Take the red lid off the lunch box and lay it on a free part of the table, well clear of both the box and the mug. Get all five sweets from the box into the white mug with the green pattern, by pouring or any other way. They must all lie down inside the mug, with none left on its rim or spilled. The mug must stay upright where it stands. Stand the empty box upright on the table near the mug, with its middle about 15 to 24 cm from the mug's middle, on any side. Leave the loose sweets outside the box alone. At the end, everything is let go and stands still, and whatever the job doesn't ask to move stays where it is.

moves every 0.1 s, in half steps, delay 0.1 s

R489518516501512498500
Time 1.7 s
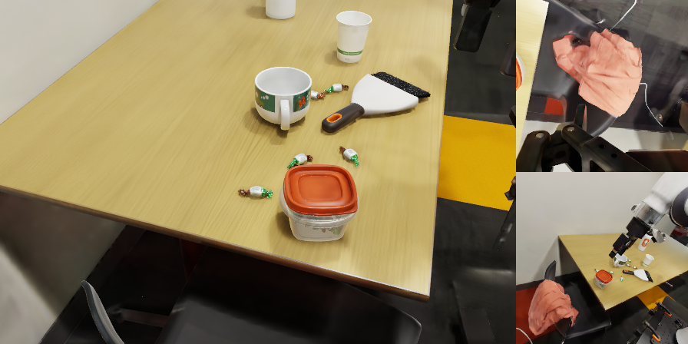C540 R545552344482595476501476403087e669462388

R479536532502524494500
R468556549502536492500
R455570564502544492500
R460560555504538495500
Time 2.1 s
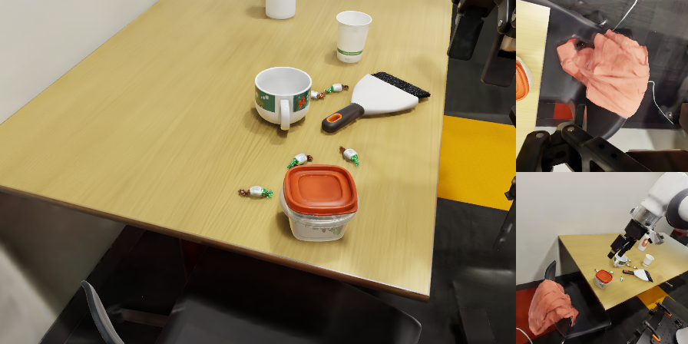C540 R543556347483596477490476404087e666462388

R460560555504538495500
R459558557504542495500
R466546549504536495500
R463552552504538495500
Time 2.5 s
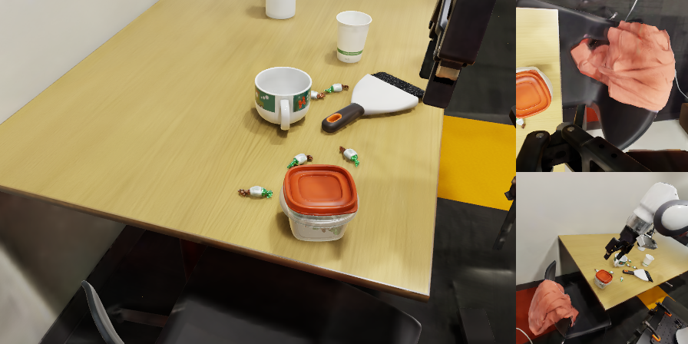C540 R539566355483597481471477407087e659463388

R457556557504540495500
R460546547505534495500
R456550552504536495500
R452554553504540495500
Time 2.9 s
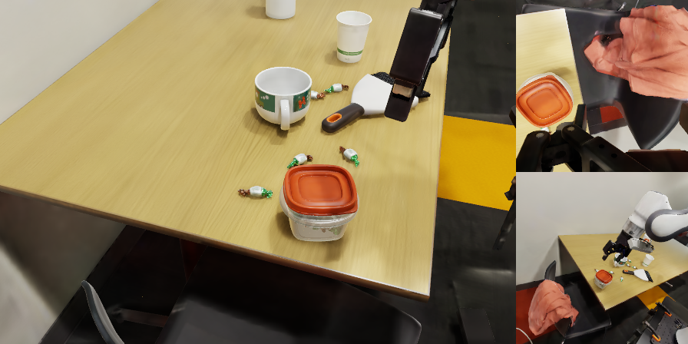C540 R535574362484598485454480413087e653464389

R454544545503536497500
R453550551504538495500
R450556555504540493500
R454546547504534495500
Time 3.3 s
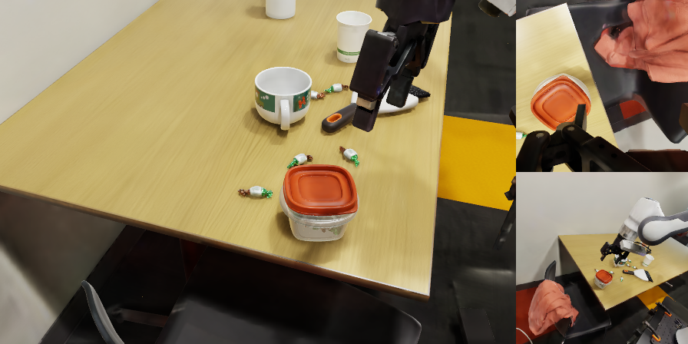C540 R531581368486598489439482423087e646465389

R451552551504538495500
R448558554504540495500
R454548545503534497500
R451554549504536495500
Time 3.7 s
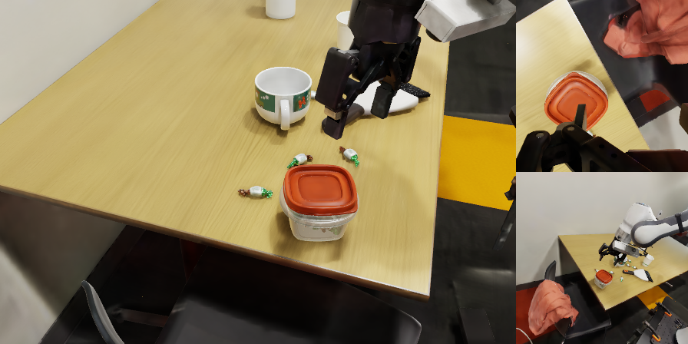C540 R526590376488599492424486437087e637469390

R450558553504540495500
R454548545504536495500
R451554551504538495500
R448560552504540495500
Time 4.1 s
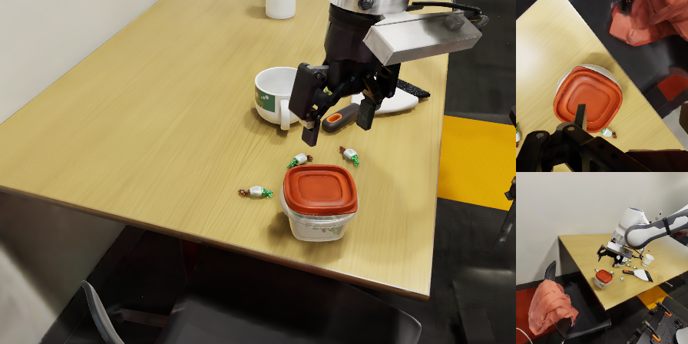C540 R523597381491599495415489449087e630472391

R454550545504534495500
R454558547504536495500
R451562551504540493500
R457552542505534495500
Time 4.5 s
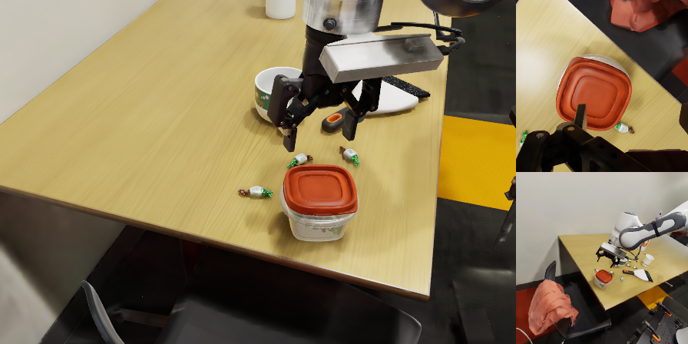C540 R518605388494600496407493465087e622477392

R457552542506534493500
R461550537506530493500
R464544534504530493500
R469538529504526493500
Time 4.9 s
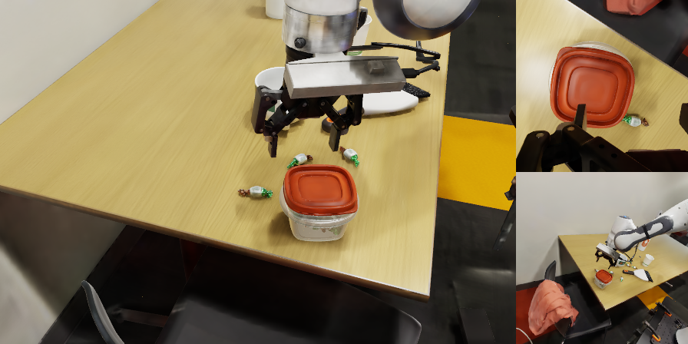C540 R514613394496600498402495481087e615482393

R475532524504522495500
R481526517504518495500
R486522513502516494500
R487518509502514494500
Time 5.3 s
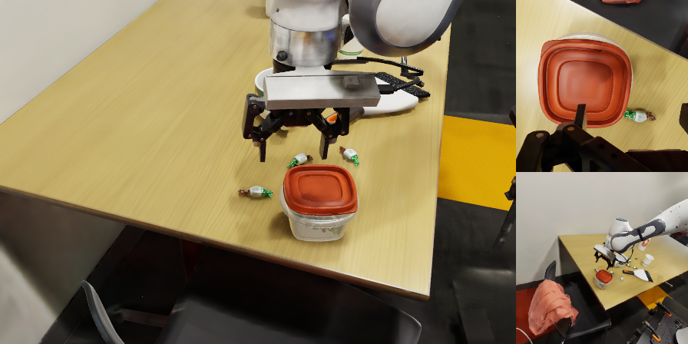C540 R511619397497600499401497491087e611487393

R489516509502514494500
R489514509502514494500
R490514508502514494500
R492510506502510494500
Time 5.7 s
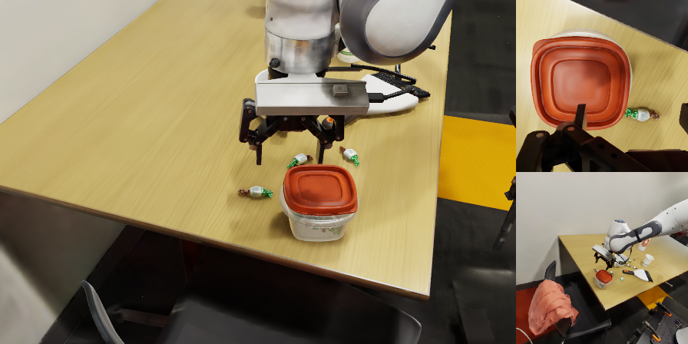C540 R510621399498600500400498496087e609489393

R493506502501508496500
R496502501499506496500
R496498499499504496500
R498496499
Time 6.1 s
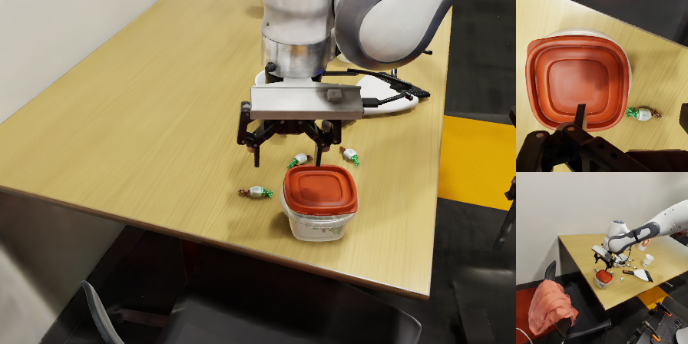C540 R509623399498600500400498498087e608490393

R498496499
hold
hold
hold
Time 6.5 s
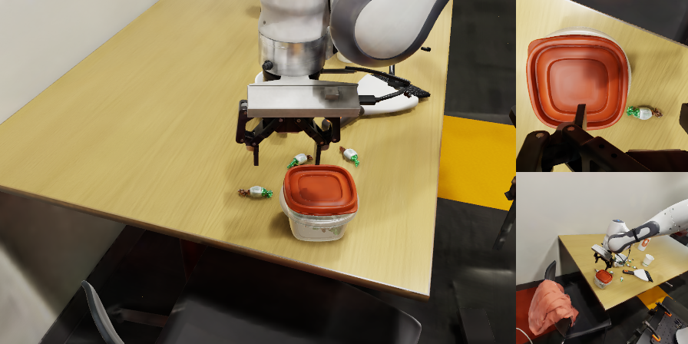C540 R509622399500600500400500499087e607491393

hold
hold
hold
hold
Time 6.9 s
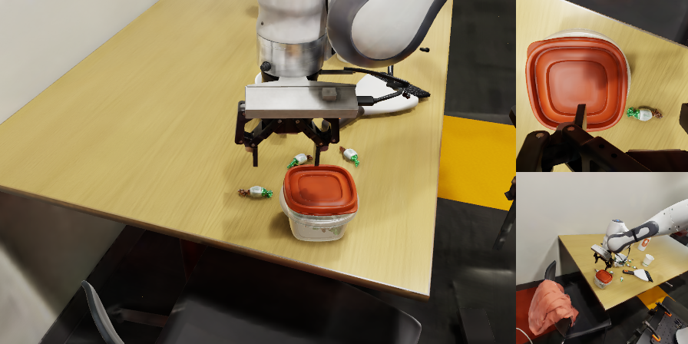C540 R509622399500600500400500500087e607491392

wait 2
R502512494500500500460
R503522490500500500460
R503526488500500500460
R503530490501500502460
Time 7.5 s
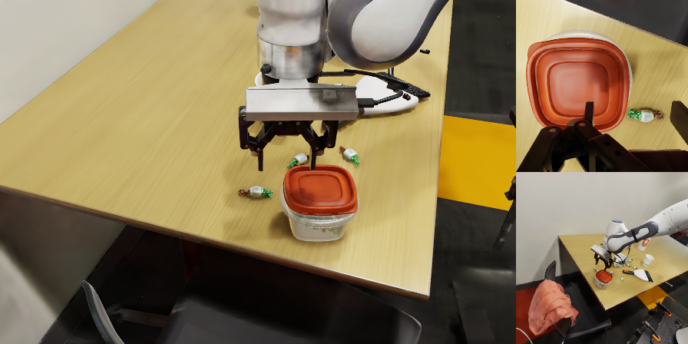C540 R510624399501600500400501500069e607491392

R498528493501500502461
R494526498501500504471
R492522500500500506481
R489522503500500506491
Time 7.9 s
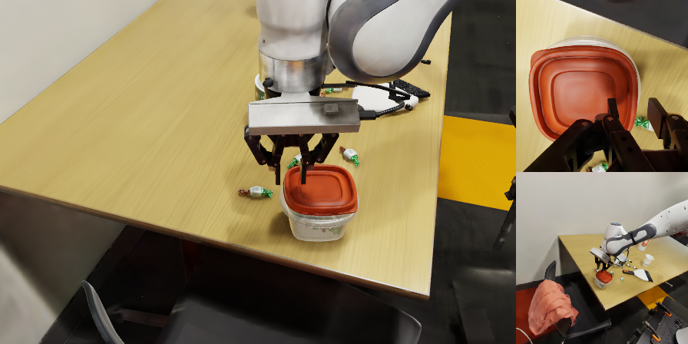C540 R511627397503600500400503499029e605493392

R489522501500500506500
R489520501500500506500
R487516501500500506500
R487512501500500506500
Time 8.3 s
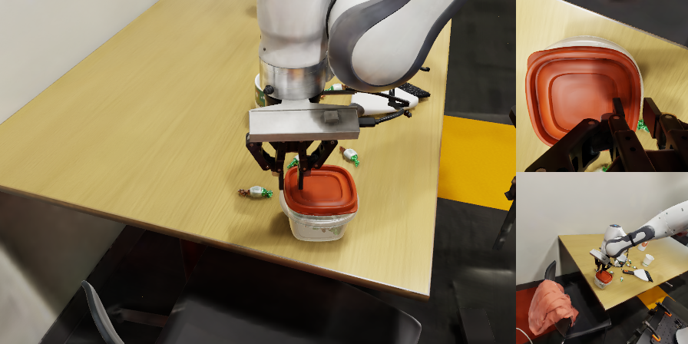C540 R511630397503600500400503500025e605494392

R487508501500500506500
R487506501500500506500
R487506501500500506500
R489504501500500506475
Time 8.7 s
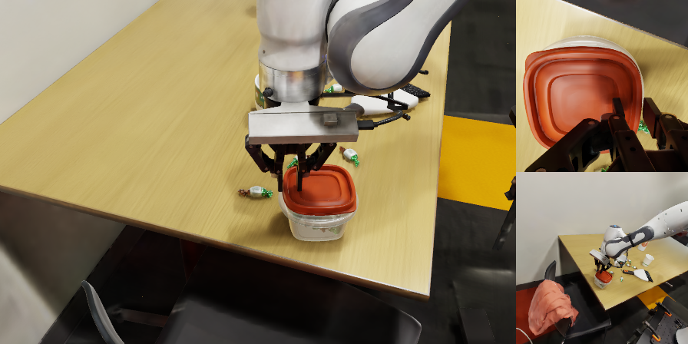C540 R511631398502600500400502500025e604495392

R494504500501500504475
R498502499499500502478
R502502501500500500478
R504502499500500500478
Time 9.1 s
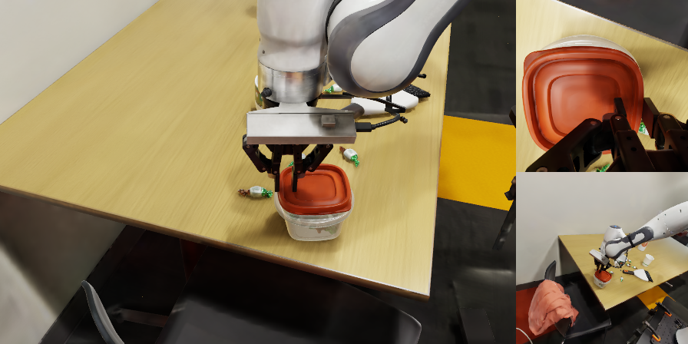C540 R509631398500600500400500500022e604495392

R504502499
R504502499
R504502499
R504502499
R504502499
R504502499
R504502499
R504502499
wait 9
R504500499
R504500499
R504498499
R504498499
R504496499
R504494499
R504492499
R504490499
R504486499
R504480499
R504474499
R504466499
R504466499
R504468499
R504468499
R506470500
R506472500
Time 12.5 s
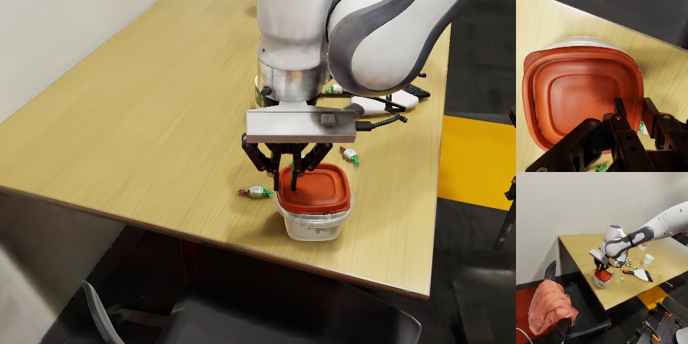C540 R509630398499600500400499500022e604495392

R506472500
R508474500
R510480501
R510490501
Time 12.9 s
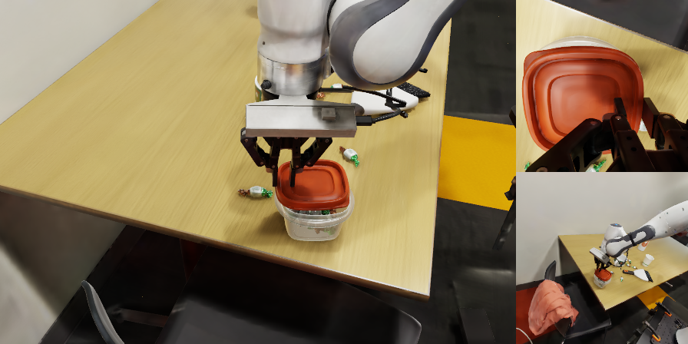C540 R509627397499600500400499500022e605493392

R508498502
R504502501
R502506501
R498504501
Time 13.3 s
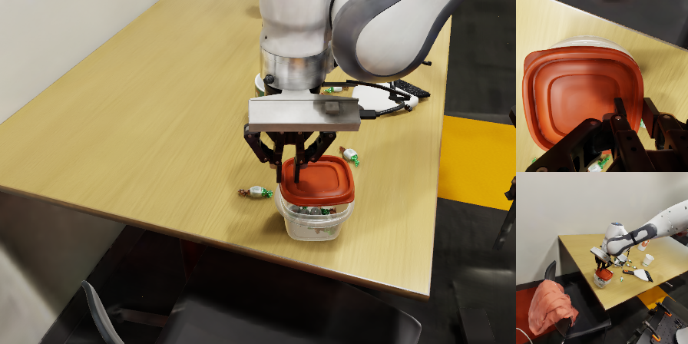C540 R510626398500600500400500500022e606492392

R498504501
R496502501
R496502501
R496502501
R496502501
R496502501
R496502501
R514484510
R533464522501500502490
R559460535
R583458544
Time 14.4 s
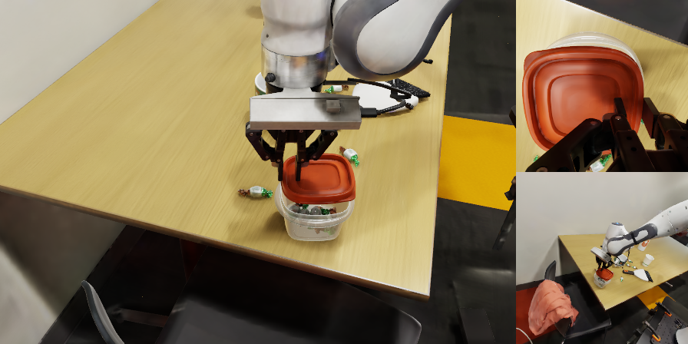C540 R511625399500600501400500501022e607491392

R597462548501498504490
R581472537500496506490
R583486537502494509490
R585496538502494509490
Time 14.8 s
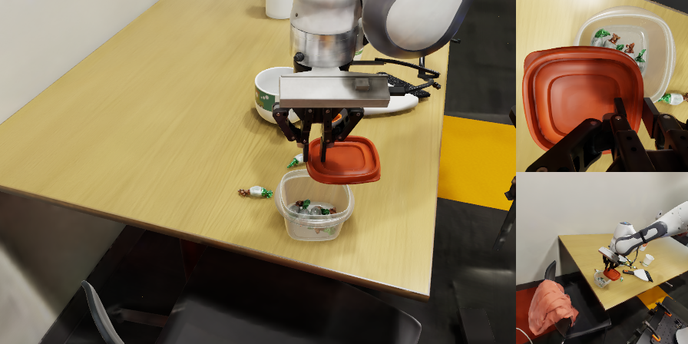C540 R522622406501600502400501503022e613484393

R592504544502494509490
R575502537502494509490
R572512539502494509490
R570520538502492509490
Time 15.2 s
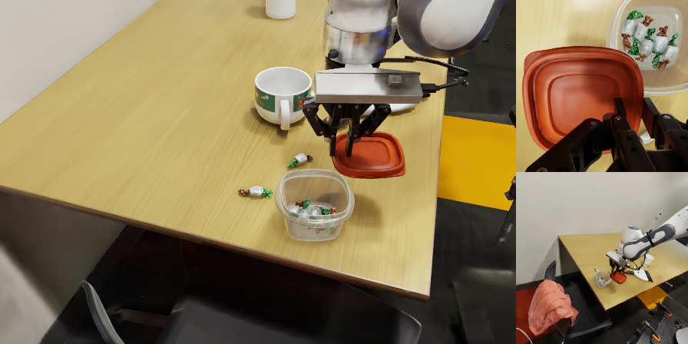C540 R533624411500600502400500503022e618480395

R574532541502492509490
R561526534502492509490
R552538529502494509490
R541550524502494509490
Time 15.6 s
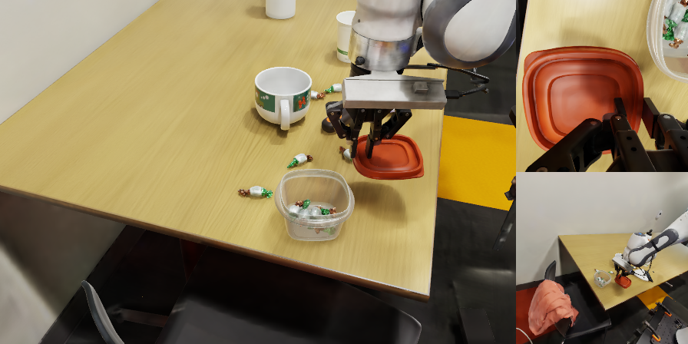C540 R543629416499600503400499502022e619480397

R535558522502494509490
R528560520502494509490
R517560515502494509490
R506554508500494508490
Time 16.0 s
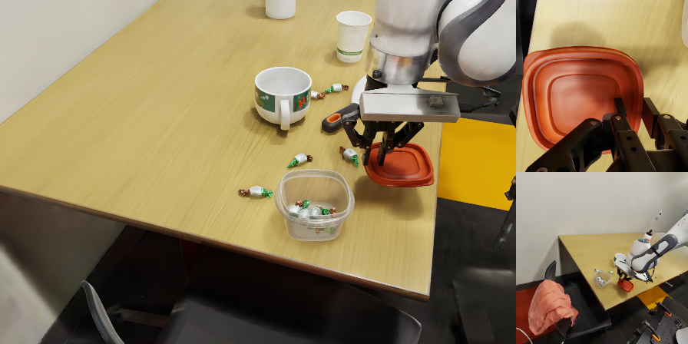C540 R549637420498600505400498502022e617482398

R498548501498494506490
R494540500498496506490
R490534499498496508490
R485524500498496508490
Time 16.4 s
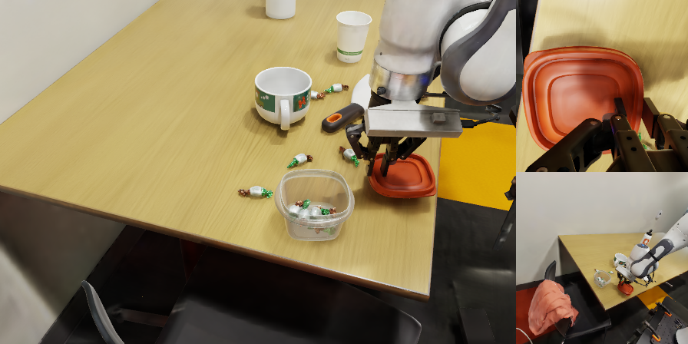C540 R551643420498600505400498502022e614485399

R483522502498496508490
R483520502498496506490
R483520502498496508490
R481520501498496508490
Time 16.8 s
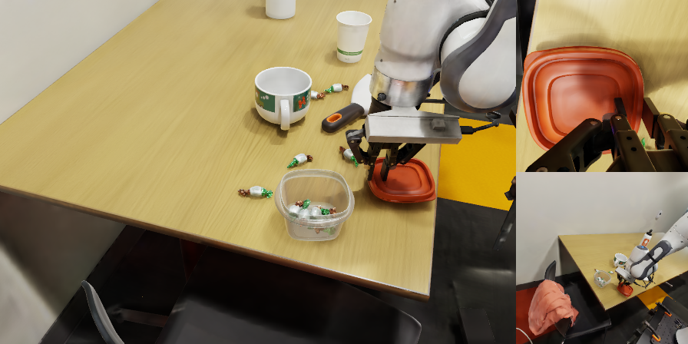C540 R552645420498600505400498502022e612486399

R484518500498496508490
R483518502498496506490
R484514500498496506490
R482512499498496506490
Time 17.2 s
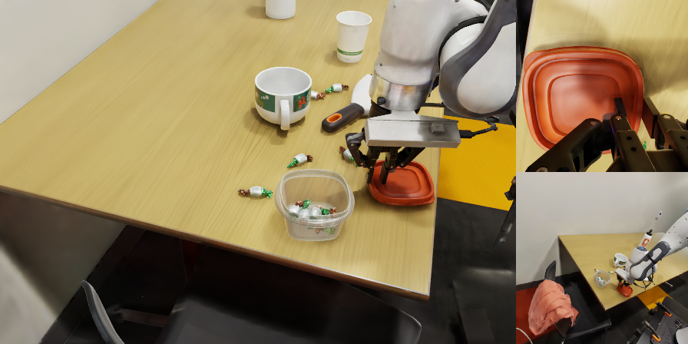C540 R552647420498600505400498502022e611487399

R482510499498496508490
R482508499498496508490
R484508500498496508490
R484508500498496506490
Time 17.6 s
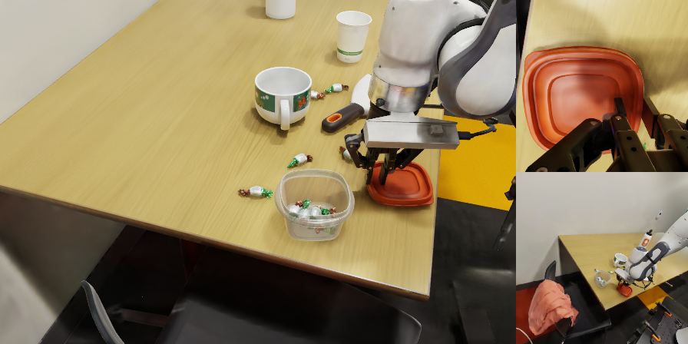C540 R551647420497600505400497502022e610488400

R487508501498496506490
R491506502
R496504501
hold
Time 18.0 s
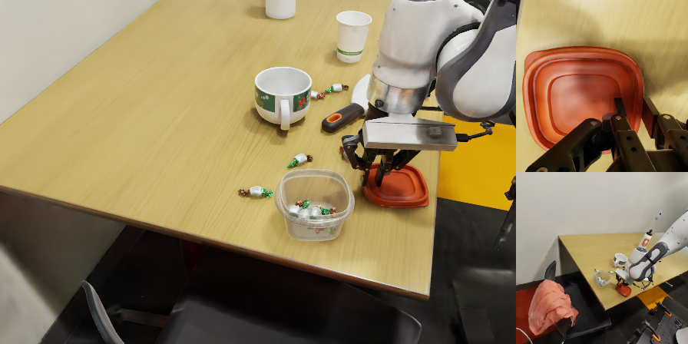C540 R549648420495600504400495500022e610489401

hold
hold
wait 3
R500498500501500498514
R500498500501500498510
